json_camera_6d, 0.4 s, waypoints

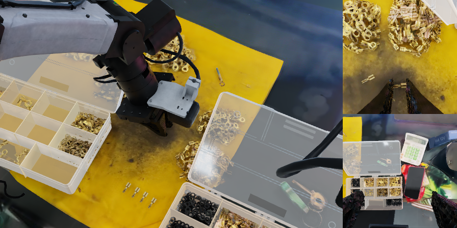R 237 89 454, 25 12 96, 86 43 -27, 94. L -14 23 821, 35 66 67, -43 75 -51, 20. Camera 739, -1 -53 -85
{"right": {"position": [0.237, 0.089, 0.454], "rotation": [0.443, -0.896, 0.000, 0.862, 0.426, -0.273], "gripper": 0.094}, "left": {"position": [-0.014, 0.023, 0.821], "rotation": [0.830, 0.114, -0.546, -0.435, 0.745, -0.506], "gripper": 0.020}}

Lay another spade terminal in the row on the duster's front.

{"right": {"position": [0.237, 0.089, 0.454], "rotation": [0.444, -0.896, -0.001, 0.862, 0.427, -0.273], "gripper": 0.094}, "left": {"position": [-0.013, 0.015, 0.813], "rotation": [0.825, 0.121, -0.552, -0.435, 0.760, -0.483], "gripper": 0.016}}
